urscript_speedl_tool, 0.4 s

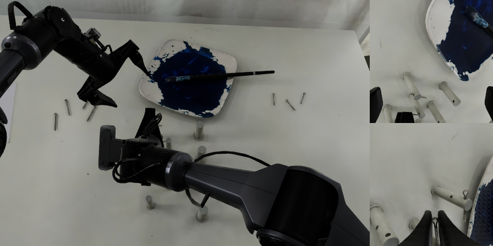R -68 648 311, 0 83 56, 6 -56 83, 5. L -121 576 418, 49 87 8, 72 -45 53, 99. Camera 716, 1 87 49, 100 -2 0

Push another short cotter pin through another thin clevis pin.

speedl(in_tool([-0.008, -0.001, 0.002, 0.00, 0.00, 0.00]), a=5) # right
rq_move(251) # right
speedl(in_tool([0.000, 0.000, 0.000, 0.00, 0.00, 0.00]), a=5) # left
rq_move(0) # left
